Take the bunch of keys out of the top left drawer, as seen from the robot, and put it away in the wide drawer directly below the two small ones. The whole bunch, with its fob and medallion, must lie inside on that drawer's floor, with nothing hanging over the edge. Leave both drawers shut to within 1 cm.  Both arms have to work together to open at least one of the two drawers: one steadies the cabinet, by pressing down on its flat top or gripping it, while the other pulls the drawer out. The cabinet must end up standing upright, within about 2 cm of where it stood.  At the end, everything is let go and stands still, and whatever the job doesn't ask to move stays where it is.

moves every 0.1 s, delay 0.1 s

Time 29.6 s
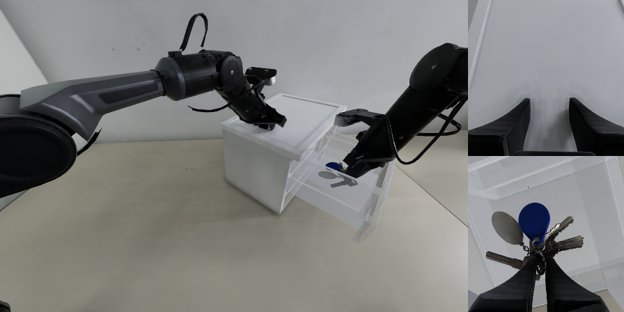C538 R566574322485598515589507545008 L520556357549570552573500432039

R500505497499500500493 L498511498497500503500
R500505497498500500493 L498511498497500503500
R499506497 L498511498497500503500
R499505497 L498511498497500503500
R500505497 L497511498497500503500
R500505497 L497511498497500503500
R500505497 L498511498497500503500
R500505497 L498511498497500503500
R500505497 L498511498497500503500
R500504497 L498511498497500503500
R500505497 L498511498497500503500
R500505497 L497511498497500503500
R500497498501501500493 L498511498497500503500
R500489498503501500493 L498511498497500503500
R500472498510502499493 L498511498497500503500
R500456499516503498494 L498511498497500503500
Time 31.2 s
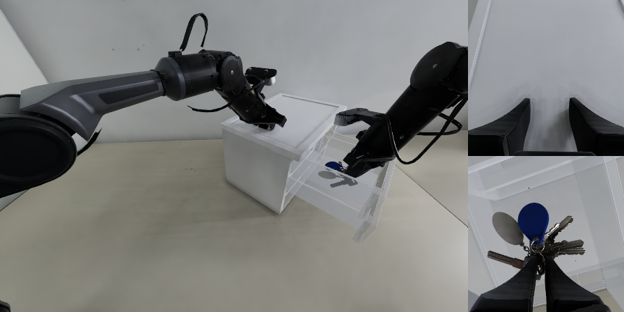C538 R566572322485597517589506545006 L520556357549570552573500432039

R500443500521504498495 L497511498497500503500
R500436501523504498500 L498511498497500503500
R500431502525504498500 L498511498497500503500
R501430502526505498500 L498511498497500503500
R501451500518504499498 L498511498497500503500
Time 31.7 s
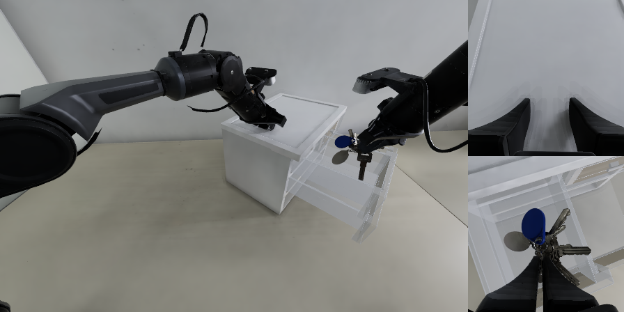C538 R565552323489590542591492541002 L520556357549570552573500432039

R501470500511502500498 L498511498497500503500
R501484500506501500498 L497511498497500503500
R501487500504501500498 L498511498497500503500
R501487500504501500498 L498511498497500503500
R501487500504501500498 L498511498497500503500
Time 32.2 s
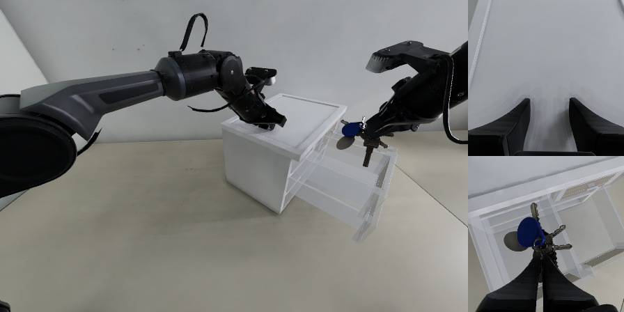C538 R566545323491586551592487538002 L520556357549570552573500432039

R500489499504501500498 L497511498497500503500
R500493499 L498511498497500503500
R500497499 L498511498497500503500
L498511498497500503500
L497511498497500503500
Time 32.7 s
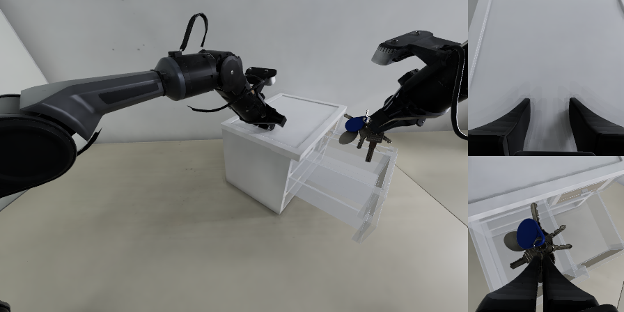C538 R566542323491584554592486537002 L520556357549570552573500432039

L498511498497500503500
L498511498497500503500
R508500512500504502498 L498511498497500503500
R518500524500508505498 L498511498497500503500
R516501522500507504498 L498511498497500503500
R518504527500509505498 L498511498497500503500
R521504530500510506498 L498511498497500503500
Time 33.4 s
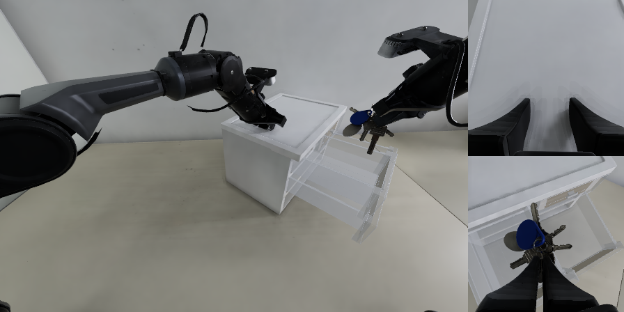C538 R571541328493583555595488530002 L520556357549570552573500432039

R526503536500512507498 L498511498497500503500
R519503528500509506498 L497511498497500503500
R519504528500509506498 L498511498497500503500
R521504531499510507498 L498511498497500503500
R526504536500512507498 L497511498497500503500
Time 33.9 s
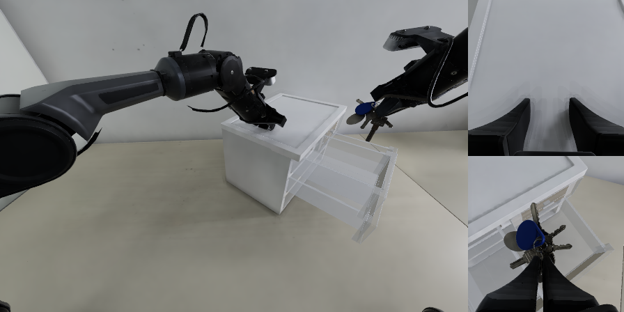C538 R580542340495582557599495516002 L520556357549570552573500432039

R520505527500509506498 L498511498497500503500
R518514525497508506498 L498511498497500503500
R518523525494507507498 L498511498497500503500
R519528526492508507498 L497511498497500503500
R513538517488505507498 L497511498497500503500
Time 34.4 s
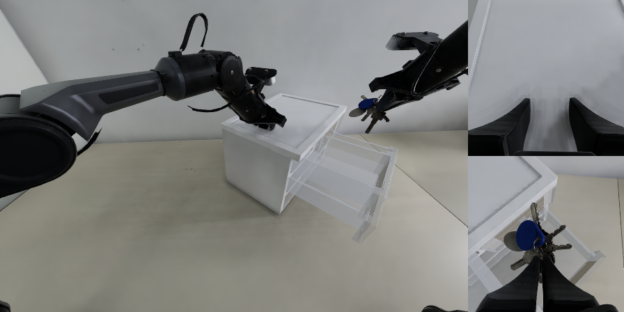C538 R589545352496583555600503502002 L520556357549570552573500432039

R505544508486501506498 L498511498497500503500
R501547501485498505498 L498511498497500503500
R500549498484497505498 L498511498497500503500
R499550497483496504498 L498511498497500503500
R499549495483495504498 L497511498497500503500
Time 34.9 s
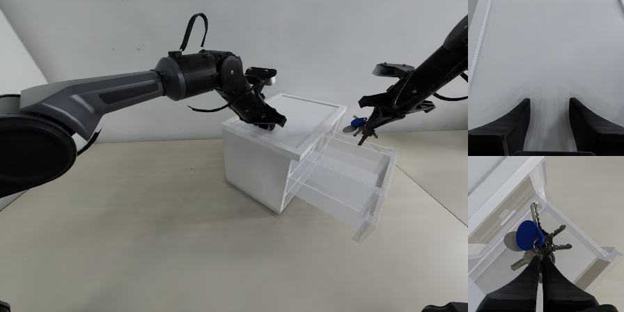C538 R591561356491590542599511498002 L520556357549570552573500432039

R499549495484494503498 L497511498497500503500
R498546495486494502498 L498511498497500503500
R497542495487494502498 L498511498497500503500
R497534495489495501498 L498511498497500503500
R496529495491495501498 L498511498497500503500
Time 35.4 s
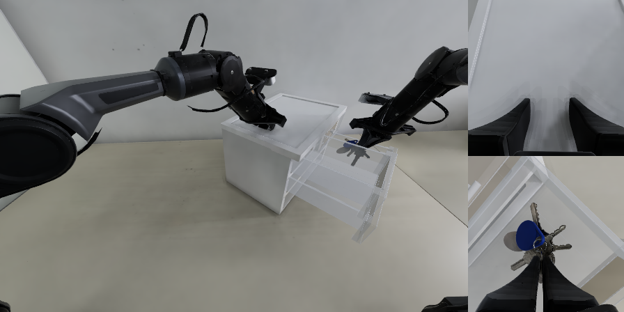C538 R592578355485596525599515498002 L520556357549570552573500432039

R496525495492495501498 L497511498497500503500
R496522496493496501498 L498511498497500503500
R497520496494496501498 L498511498497500503500
R497515496495496501498 L497511498497500503500
R497513496496496500498 L498511498497500503500
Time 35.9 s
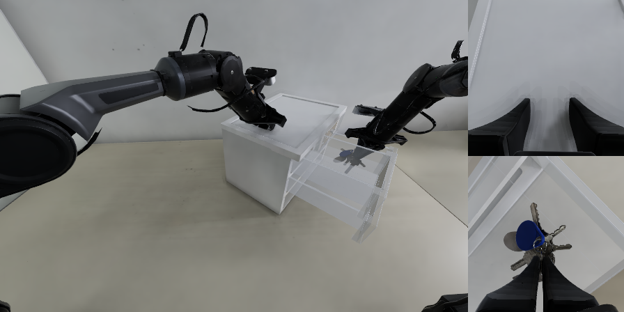C538 R591585355483597519598517499002 L520556357549570552573500432039

R497513496497496500498 L498511498497500503500
R497514496497497500498 L497511498497500503500
R497517497497497500498 L498511498497500503500
R496518496497497500498 L497511498497500503500
R497518496497497500498 L498511498497500503500
R497517495496497500498 L498511498497500503500
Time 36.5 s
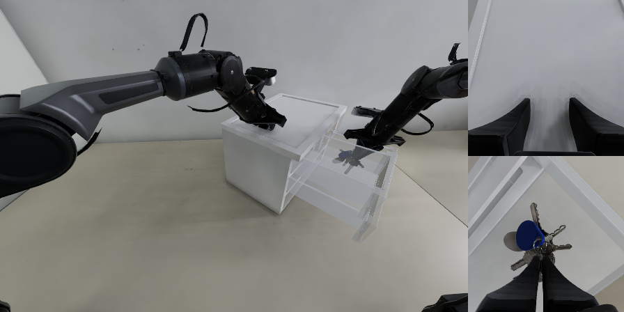C538 R591586355483597519598518499002 L520556357549570552573500432039

R497517494496496500528 L498511498497500503500
R497517494496496500528 L498511498497500503500
R497516494496497500519 L498511498497500503500
R498510495497497500500 L498511498497500503500
R499504497 L498511498497500503500
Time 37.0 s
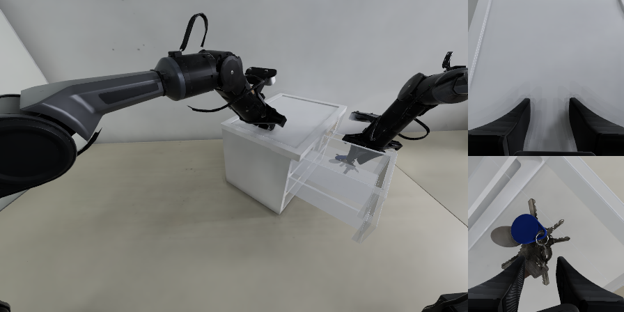C538 R591590354482597517598518500029 L520556357549570552573500432039

L498511498497500503500
L497511498497500503500
L497511498497500503500
L498511498497500503500
L498511498497500503500
L498511498497500503500
L498511498497500503500
L497511498497500503500
L498511498497500503500
L498511498497500503500
R500484500503501499500 L498511498497500503500
R500469500506502497500 L497511498497500503500
R505451495511500495500 L497511498497500503500
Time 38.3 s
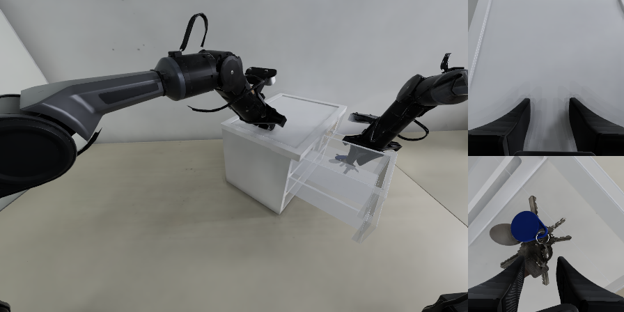C538 R591590354483597517599517502029 L520556357549570552573500432039

R511438490515499493500 L498511498497500503500
R519453480512494494500 L498511498497500503500
R527472472509489494500 L498511498497500503500
R530488469506487494500 L497511498497500503500
R528494468505486495500 L497511498497500503500
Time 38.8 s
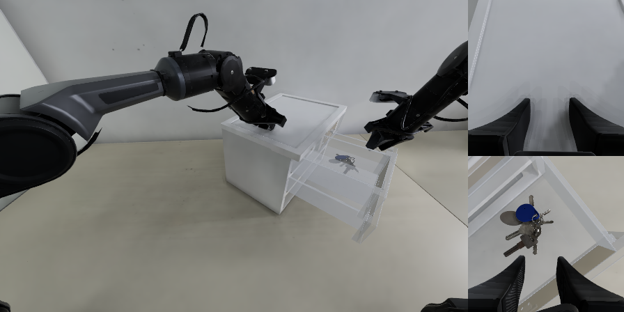C538 R597573348489595529599507512029 L520556357549570552573500432039

R528493469506485495500 L498511498497500503500
R527493471506486496500 L498511498497500503500
R519494467507484495516 L498511498497500503500
R510495462508481495516 L498511498497500503500
R504495472507485496508 L497511498497500503500
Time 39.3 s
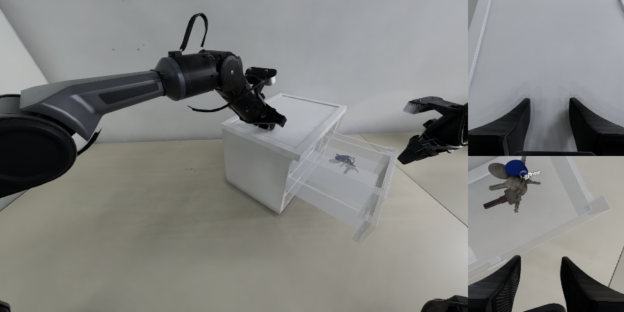C538 R608573333488594533594500534041 L520556357549570552573500432039

R490495476507487497500 L498511498497500503500
R479495476507488498500 L498511498497500503500
R472496473508487498500 L498511498497500503500
R471497474509487498500 L497511498497500503500
R470497475509487498500 L498511498497500503500
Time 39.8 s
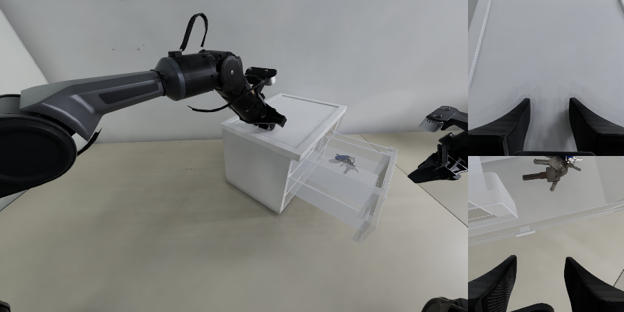C538 R601573320483592536584494554046 L520556357549570552573500432039

R470498475509487497500 L498511498497500503500
R479497484507492498500 L498511498497500503500
R477497485506492498500 L497511498497500503500
R473498483507491499500 L498511498497500503500
R469499481507489499500 L498511498497500503500
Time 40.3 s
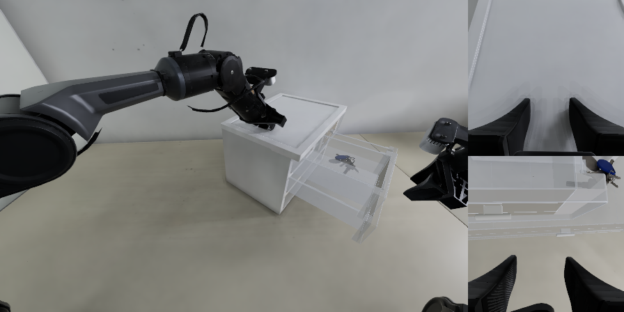C538 R590573310480589540574487566046 L520556357549570552573500432039

R467500496505491502500 L498511498497500503500
R467501512502494505500 L498511498497500503500
R466499526502497506500 L498511498497500503500
R467497532504501507500 L497511498497500503500
R471497532505503507500 L497511498497500503500
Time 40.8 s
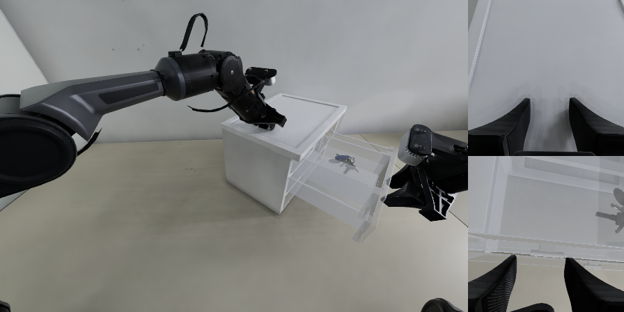C538 R576574310472587540564486576046 L520556357549570552573500432039

R471496533506503507500 L498511498497500503500
R469496535506503507500 L498511498497500503500
R469496534506503507500 L498511498497500503500
R469495535506503508500 L497511498497500503500
R469494534506503508500 L497511498497500503500
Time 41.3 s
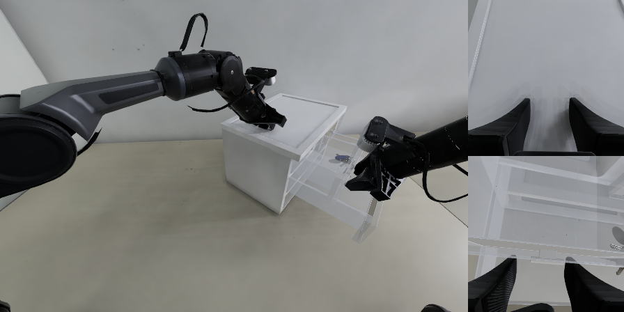C538 R564575321466583544564486576046 L520556357549570552573500432039

R471493533505502507500 L498511498497500503500
R480493526504503505500 L498511498497500503500
R483493523504503505500 L498511498497500503500
R485493521504503504500 L497511498497500503500
R486493520504503504500 L497511498497500503500
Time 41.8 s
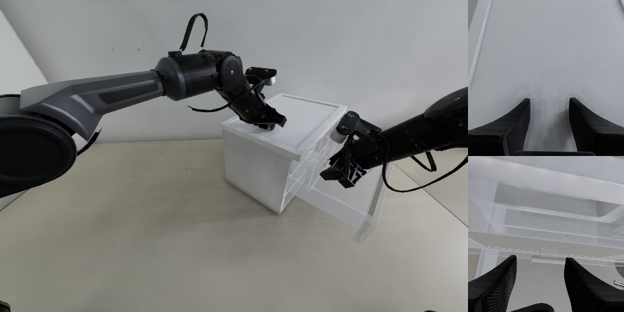C538 R554575330461579547564487575046 L520556357549570552573500432039

R488493519503503504500 L498511498497500503500
R490493517503503504500 L498511498497500503500
R493493514503503503500 L498511498497500503500
R494493513502503503500 L497511498497500503500
R494493514502503502500 L498511498497500503500
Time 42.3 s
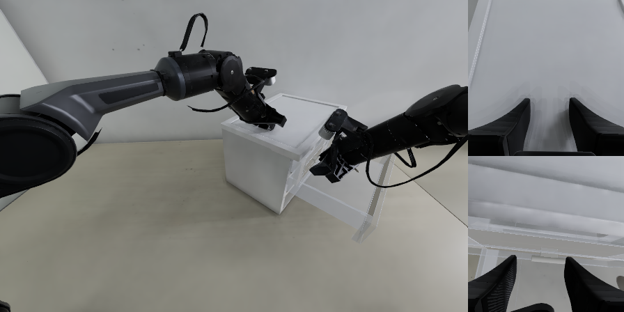C538 R550575334460578548564487575046 L520556357549570552573500432039

R493493514502503502500 L498511498497500503500
R493493514502503502500 L498511498497500503500
R496493511502503502500 L497511498497500503500
R499494509502503502500 L497511498497500503500
R500494508502502501500 L498511498497500503500
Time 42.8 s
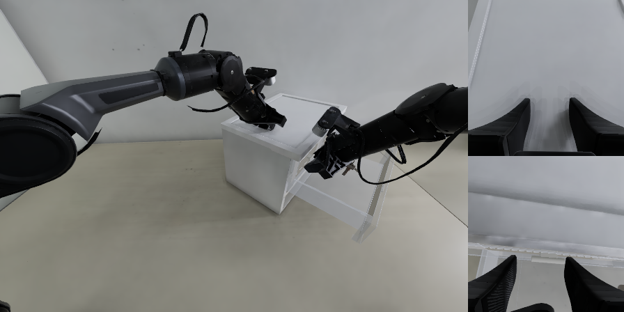C538 R547575336459577548565487575046 L520556357549570552573500432039

R500494508502502501500 L498511498497500503500
R500494508502502501500 L498511498497500503500
R500494507502502501500 L498511498497500503500
R500495506502502501500 L498511498497500503500
R500497504 L497511498497500503500
R500497504 L498511498497500503500
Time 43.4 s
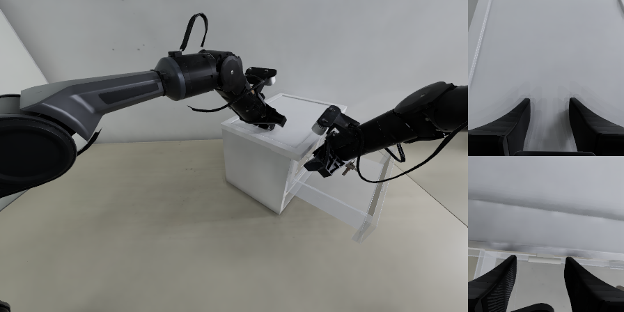C538 R547574337459577549565487574046 L520556357549570552573500432039

R500497504 L498512498497500503500
R512496494 L498511498497500503500
R523494484 L498511498497500503500
R520495483 L497511498497500503500
R524498477497500499500 L498511498497500503500
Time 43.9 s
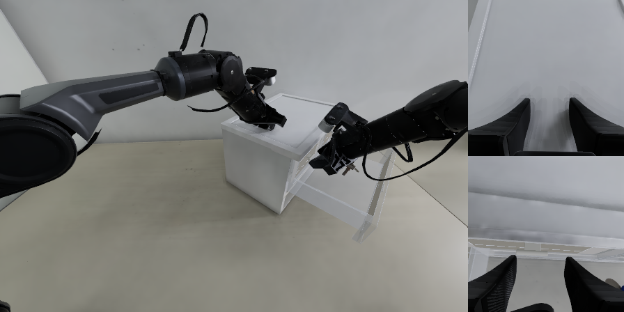C538 R551572337460575552568485572046 L520556357549570552573500432039

R531500477495501497500 L498511498497500503500
R537501475494501496500 L498511498497500503500
R528502477495499496500 L498511498497500503500
R529501479495499495500 L497511498497500503500
R533500479495499495500 L498511498497500503500
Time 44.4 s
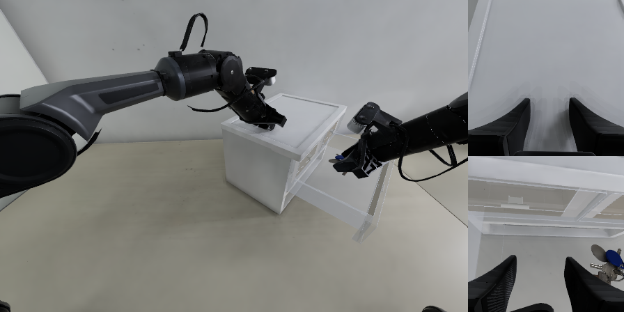C538 R564571332465578552571486569046 L520556357549570552573500432039

R540499478494500494500 L498511498497500503500
R530501481495499495500 L497511498497500503500
R530502480494499495500 L498511498497500503500
R533503479493500496500 L498511498497500503500
R539504477493501496500 L497511498497500503500
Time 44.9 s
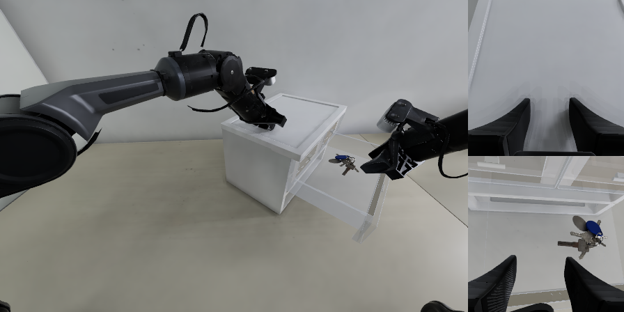C538 R579569328472582551573483567046 L520556357549570552573500432039

R529505480493500497500 L498511498497500503500
R528507480493499497500 L498511498497500503500
R532508479492499497500 L498511498497500503500
R538508477491500497500 L497511498497500503500
R528508480492499498500 L498511498497500503500
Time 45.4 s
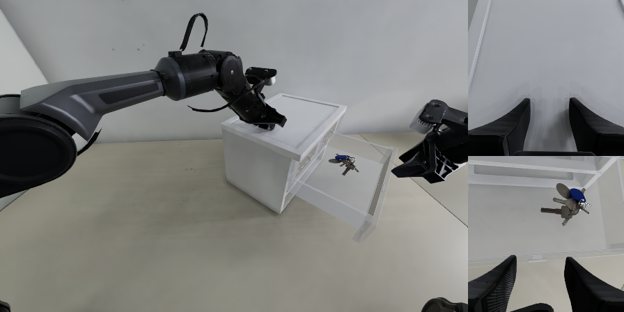C538 R594569324479585548574482565046 L520556357549570552573500432039

R517521483492496503500 L498511498497500503500
R509535485490494507500 L498511498497500503500
R508544485489492510500 L497511498497500503500
R503533487492494508500 L498511498497500503500
R496532491493493508500 L498511498497500503500
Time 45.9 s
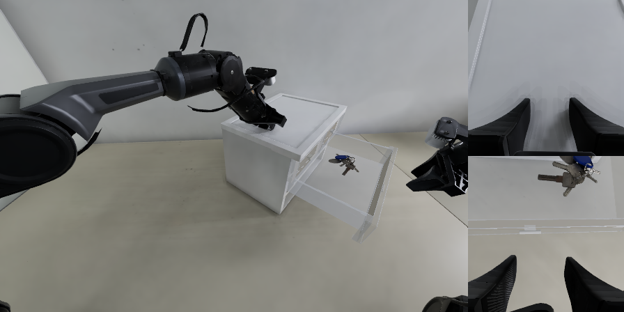C538 R602579321474588539573492568046 L520556357549570552573500432039

R490535495492493510500 L497511498497500503500
R489536497492493510500 L497511498497500503500
R480524507496495508500 L497511498497500503500
R471511517499497505500 L498511498497500503500
R475504514500498504500 L498511498497500503500
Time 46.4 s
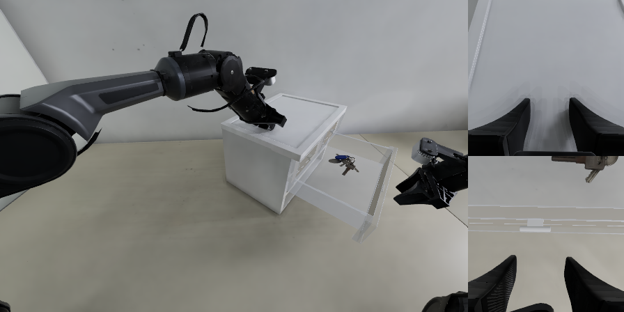C538 R600591322463588530568504573046 L520556357549570552573500432039

R472502514501499506500 L498511498497500503500
R468502516503500508500 L498511498497500503500
R464502521504500509500 L497511498497500503500
R461501524505501510500 L498511498497500503500
R460501524505501511500 L498511498497500503500
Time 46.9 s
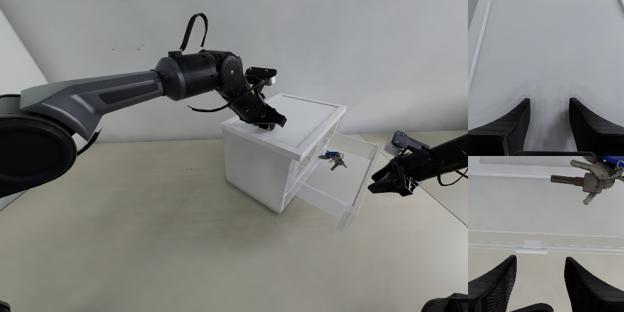C538 R589591332458584535567503574046 L520556357549570552573500432039

R461500523505500510500 L498511498497500503500
R461500524505500510500 L497511498497500503500
R461499524505499510500 L497511498497500503500
R464499521505499510500 L498511498497500503500
R473499513504499508500 L498511498497500503500
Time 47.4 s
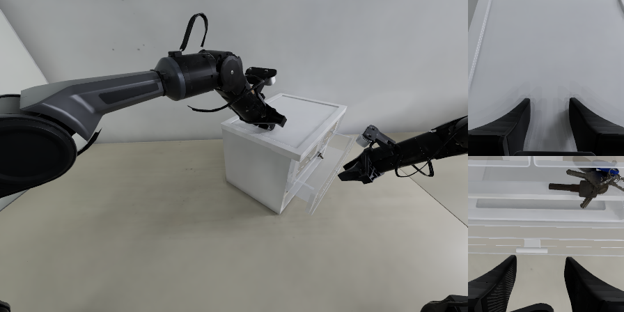C538 R576591344451576543569504573046 L520556357549570552573500432039

R476498510503499506500 L498511498497500503500
R478498509502498505500 L498511498497500503500
R479498508502498505500 L497511498497500503500
R481498506501498505500 L497511498497500503500
R483498504501498504500 L498511498497500503500
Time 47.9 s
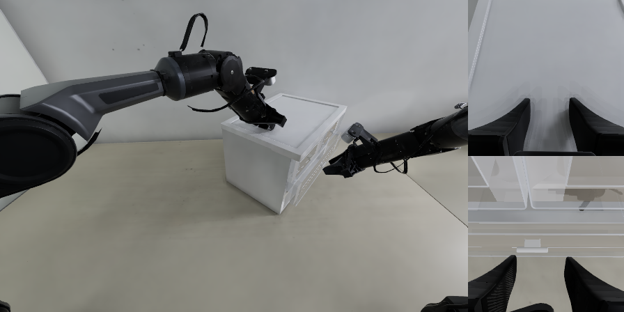C538 R568591351447571547569505572046 L520556357549570552573500432039

R486498502501498503500 L498511498497500503500
R487498502501498503500 L498511498497500503500
R488499501500497502500 L498511498497500503500
R490500501 L498511498497500503500
R491501501 L497511498497500503500
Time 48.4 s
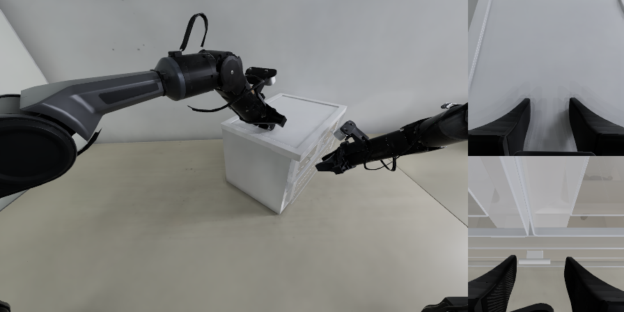C538 R564590354445569548569505572046 L520556357549570552573500432039

R492501499 L498511498497500503500
R494501497 L498511498497500503500
R495501496 L497511498497500503500
R495501495 L498511498497500503500
R495501495 L498511498497500503500
R495501495 L498511498497500503500
R495501496 L498511498497500503500
R496501496 L497511498497500503500
R496501496 L498511498497500503500
R496501496 L498511498497500503500
R496501496 L497511498497500503500
R496500497 L498511498497500503500
R497500497 L498511498497500503500
R497500497 L498511498497500503500
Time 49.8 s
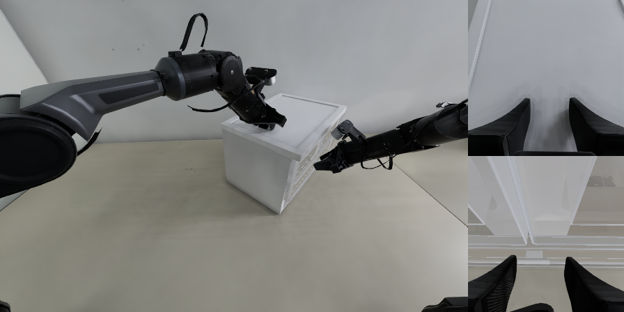C538 R563591355445569548569505572046 L520556357549570552573500432039

R497500497 L497511498497500503500
R498500498 L498511498497500503500
L498511498497500503500
L498511498497500503500
L498511498497500502500
R507497493 L498505498497500503500
R514495487 L498498498497500503500
